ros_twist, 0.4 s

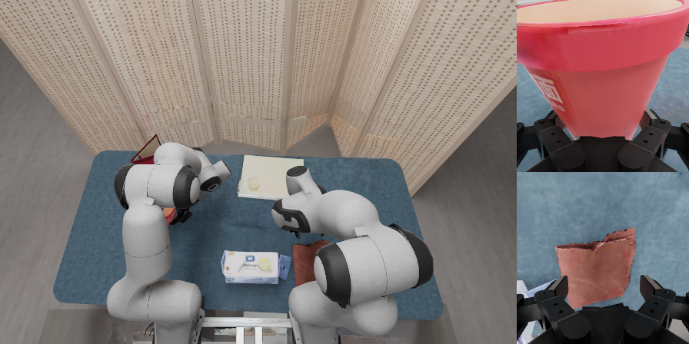R 267 -244 120, -33 -24 -91, 0 -97 26, 82. L 383 342 51, -46 78 -42, 86 51 -1, 81. Camera -137 -27 1261, 52 -1 -86, -1 -100 1

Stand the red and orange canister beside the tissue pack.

right_twist: {linear: {x: -0.001, y: 0.002, z: -0.003}, angular: {x: 0.00, y: 0.00, z: -0.01}}
right_gripper: {position: 0.085}
left_twist: {linear: {x: 0.001, y: 0.001, z: 0.001}, angular: {x: 0.00, y: 0.00, z: 0.00}}
left_gripper: {position: 0.051}
